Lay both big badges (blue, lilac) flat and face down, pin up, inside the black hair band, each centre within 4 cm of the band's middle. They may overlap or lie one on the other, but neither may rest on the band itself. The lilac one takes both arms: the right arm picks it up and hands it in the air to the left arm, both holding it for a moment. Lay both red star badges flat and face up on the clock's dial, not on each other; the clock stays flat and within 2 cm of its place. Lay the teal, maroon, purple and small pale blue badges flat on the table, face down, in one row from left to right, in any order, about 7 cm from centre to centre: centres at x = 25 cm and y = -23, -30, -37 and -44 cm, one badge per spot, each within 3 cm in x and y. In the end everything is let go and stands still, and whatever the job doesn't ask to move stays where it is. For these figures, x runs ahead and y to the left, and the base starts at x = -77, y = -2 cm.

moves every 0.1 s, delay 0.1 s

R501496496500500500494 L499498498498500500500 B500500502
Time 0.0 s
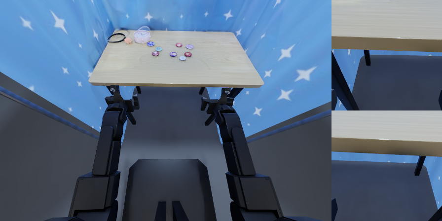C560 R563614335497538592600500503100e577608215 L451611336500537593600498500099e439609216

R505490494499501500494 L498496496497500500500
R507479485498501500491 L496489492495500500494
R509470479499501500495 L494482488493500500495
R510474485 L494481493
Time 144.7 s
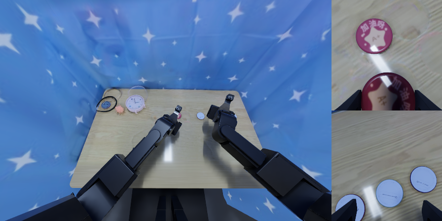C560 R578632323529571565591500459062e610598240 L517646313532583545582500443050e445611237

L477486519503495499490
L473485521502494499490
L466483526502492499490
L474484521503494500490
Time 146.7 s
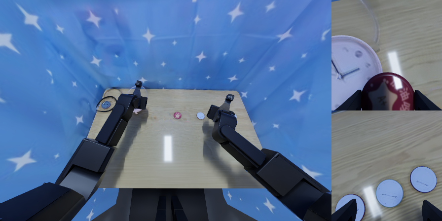C560 R578631323529571565591500459062e610598240 L469635342513583555597500477050e429604245

L484497512501496500490
L488500511500497500490
L487498513501497500490
L488496513502497500490
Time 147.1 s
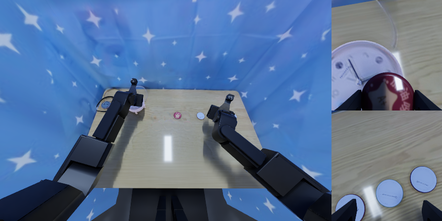C560 R578631323529571565591500459062e610598240 L463635346511583555598500481050e427603247

L491496508
L494499507
L495499508
L495501509
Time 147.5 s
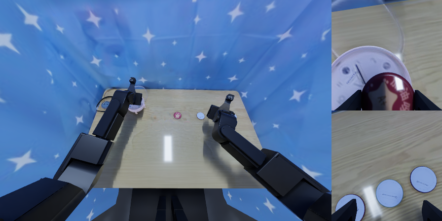C560 R578631323529571565591500459062e610598240 L461636348510582556599500483050e427603249

L496499507
L498499505
L499499506
L500498505
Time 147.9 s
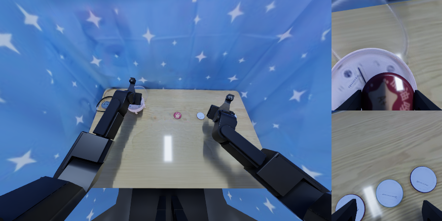C560 R578631323529571565591500459062e610598240 L460638349509582556599500483050e427602249

L500496504
L501495503
L501494504
L501494504
L500494504
L501495503
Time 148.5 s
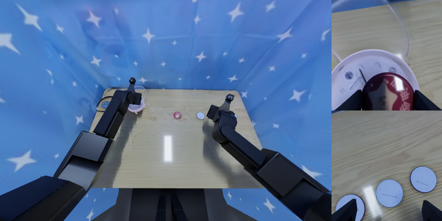C560 R578631323529571565591500459062e610598240 L460638350509582556599501483050e427602250

L501497501
L501497501
L500497501
L501498501
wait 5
L500501501
L500502502
L500506506
